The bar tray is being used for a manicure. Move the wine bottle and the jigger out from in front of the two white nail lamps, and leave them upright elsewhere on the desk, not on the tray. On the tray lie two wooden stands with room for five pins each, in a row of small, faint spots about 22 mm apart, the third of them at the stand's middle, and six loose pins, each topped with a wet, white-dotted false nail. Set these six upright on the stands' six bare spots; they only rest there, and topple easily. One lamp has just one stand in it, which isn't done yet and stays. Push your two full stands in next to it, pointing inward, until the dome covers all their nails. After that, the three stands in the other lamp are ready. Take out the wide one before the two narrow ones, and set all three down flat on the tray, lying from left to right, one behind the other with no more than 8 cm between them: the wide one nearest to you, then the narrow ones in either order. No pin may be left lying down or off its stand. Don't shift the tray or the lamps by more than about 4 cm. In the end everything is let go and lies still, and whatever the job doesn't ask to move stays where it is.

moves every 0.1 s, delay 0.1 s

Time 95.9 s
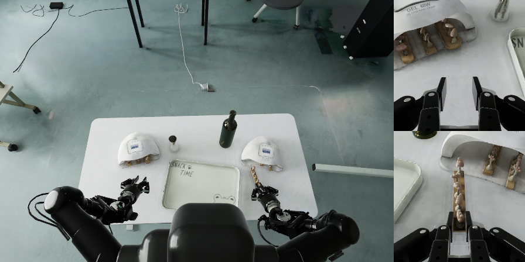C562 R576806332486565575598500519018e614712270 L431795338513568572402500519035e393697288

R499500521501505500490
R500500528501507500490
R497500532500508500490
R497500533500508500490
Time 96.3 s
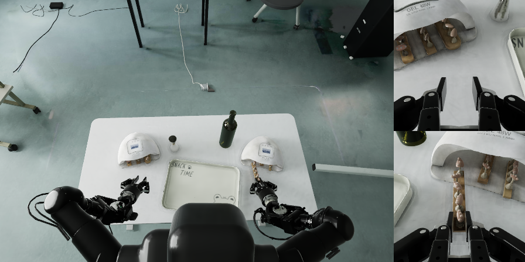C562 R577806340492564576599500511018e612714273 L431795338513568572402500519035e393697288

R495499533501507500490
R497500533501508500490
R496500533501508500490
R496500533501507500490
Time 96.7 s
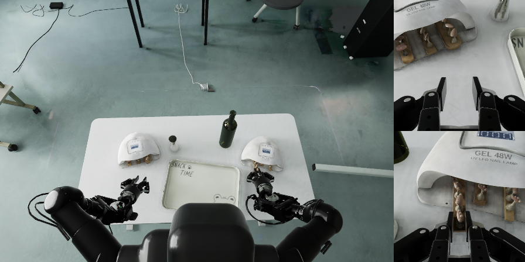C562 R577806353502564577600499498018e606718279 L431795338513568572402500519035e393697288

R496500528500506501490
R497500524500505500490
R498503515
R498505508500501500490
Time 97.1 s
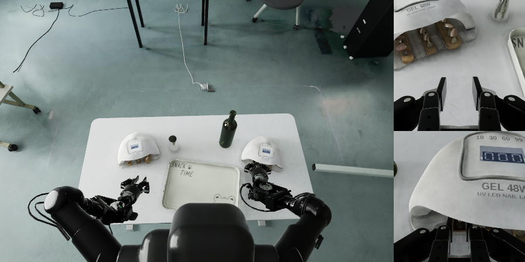C562 R576807363508564576599500490018e601721284 L431795338513568572402500519035e393697288

R499504502
hold
R500501500500500500514
R500501500500500500508
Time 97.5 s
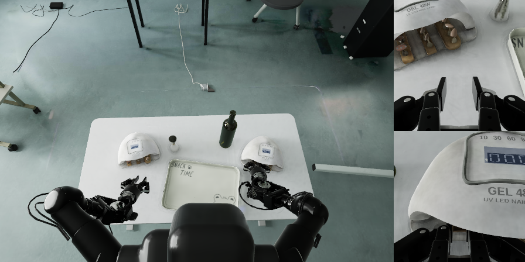C562 R576808365509564576599500489019e599722285 L431795338513568572402500519035e393697288

R500501500500500500505
hold
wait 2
R499495494500498500500 L503504509499496500506
R499490488500495500500 L506508518498492500506
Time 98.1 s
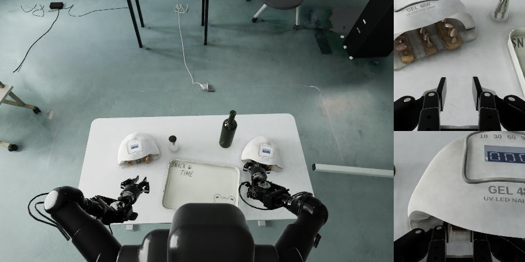C562 R575808364508564576599500490026e600721284 L431795339512568572401500517036e394698288

R502481475500491500500 L514513530497488500508
R503474466500488500500 L518518537496485500505
R509478453499489499507 L519514530498489500500
R513483444498491499507 L514511518498494500500e526507518
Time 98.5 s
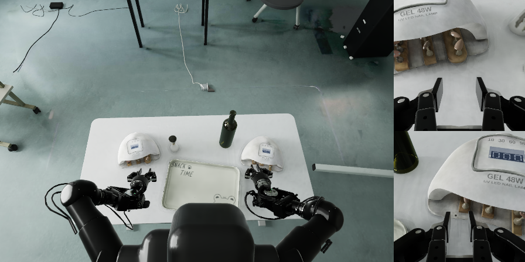C562 R574799351495564576600500507028e609712277 L436800353497571571400500497045e402703296

R514490447496493499509 L506507506498497500500e518499513
R513491456497495499506 L505499505
R510493472498497499505 L502499501
R508497481498498499500
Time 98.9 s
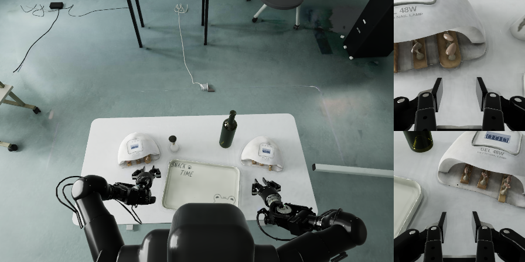C562 R576796334489567573599500515037e616704268 L437802354495572569400500494045e408704299

R504498492 Le506497504
R503500496 Le505497504
L502499502
hold
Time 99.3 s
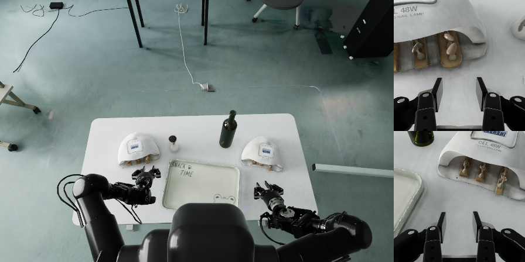C562 R578796331488568572599499517039e617702266 L438802354496572569400500494045e409703300

L498501499
hold
hold
hold
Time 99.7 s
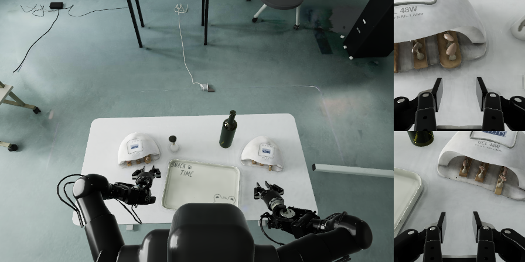C562 R578796331488568572599499517039e617702266 L437802354495572569400499494045e409703300

hold
L498501506500498500500
L496502511500496500500
L493504522501492500500
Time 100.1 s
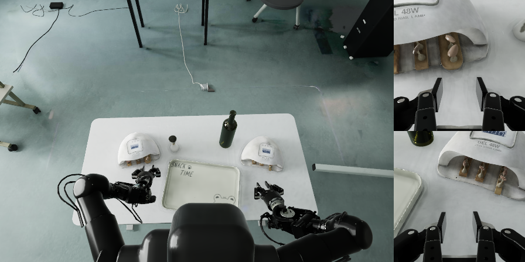C562 R578796331488568572599499517039e617702266 L436802356493572569400499491045e410704301

L490506529500489500500
L492509528500490500500
L494511524501491500500
L497511515500494500500
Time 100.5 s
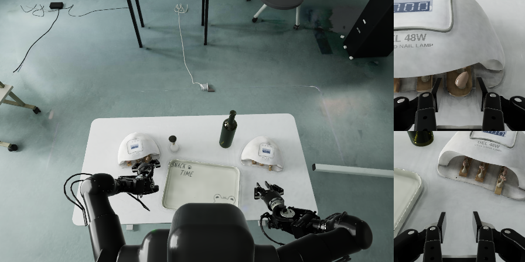C562 R578796331488568572599499517039e617702266 L432805368483571568403499476045e414708302

L499509509e502515497
L500505504500499500492e496512495
L496504499499498500492
L496502499499499500480
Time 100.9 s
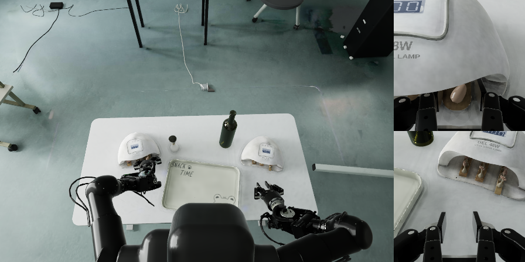C562 R578796331488568572599499517039e617702266 L433807370482571568403500474040e415713301

L496500500500499500484
L498500500500499500488
L498500500500499500488
L498500500500500500488
hold
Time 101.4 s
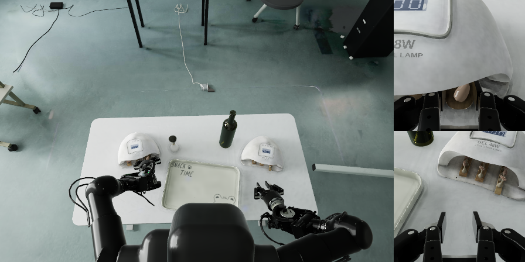C562 R578796331488568572599499517039e617702266 L432808370481572567404500473035e415713301

hold
hold
hold
L501497497
L502495494
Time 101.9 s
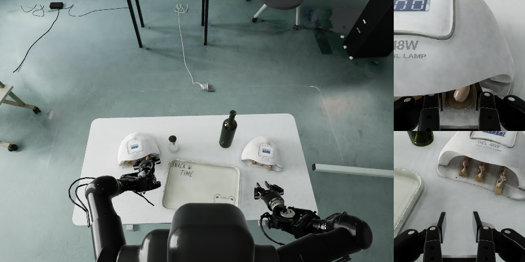C562 R578796331488568572599499517039e617702266 L432808370481572567404500473035e414713301

L503495480500501500490
L504497467500502500490
L502500456500508500490
L500500453500513500490
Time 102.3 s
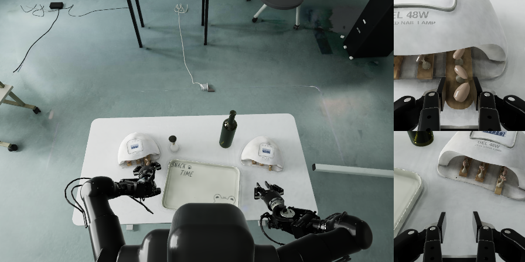C562 R578796331488568572599499517039e617702266 L434806360484571568403500477035e411710299

L497498449499515500490
L497494449499517500490
L499491452499519500490e484481492
L502488455500520500490e487481493
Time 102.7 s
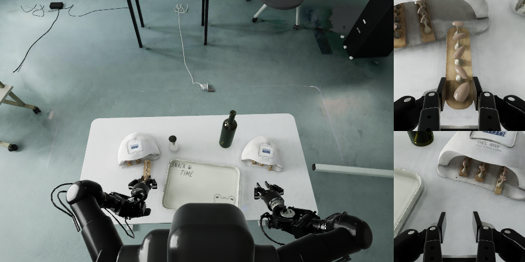C562 R578796331488568572599499517039e617702266 L434805339501572570400500503035e403706296

L516489468500523500490
L525494477499524500490
L532496485500525499490
L535498488500525500490e501495502
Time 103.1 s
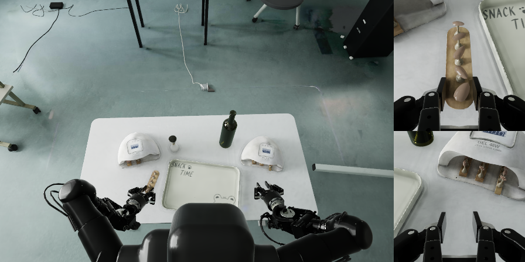C562 R578796331488568572599499517039e617702266 L443802325529572563409501541035e401700295

L537498490501526500490e504496504
L536498491501525500490
L536499490500526500490
L539499490501527500490
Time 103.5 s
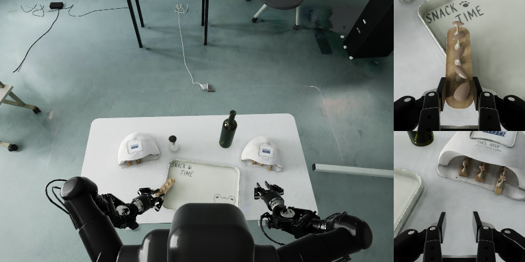C562 R578796331488568572599499517039e617702266 L459801320550572548430501572035e404698297

L537499491501526500490
L538499489500527500490
L538499490501527500490
L538499490501527500490e521499511
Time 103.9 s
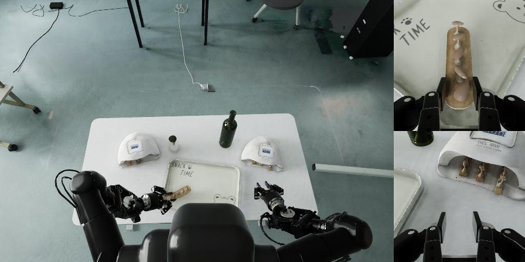C562 R578796331488568572599499517039e617702266 L472801315563572529458501591035e410696301

L537499490501525500490e521500510
L534499492501523500490
L528503492501519500490
L523507494501515500490
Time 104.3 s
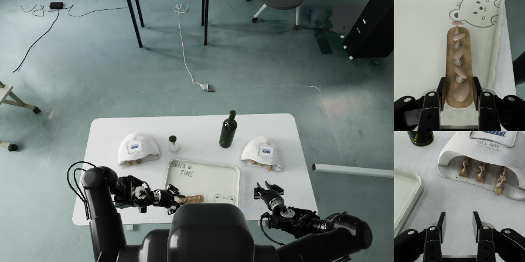C562 R578796331488568572599499517039e617702266 L486801311570572504494500600035e419697305

L513511496500509500490
L507512498500504500490
L502507498
L502502498
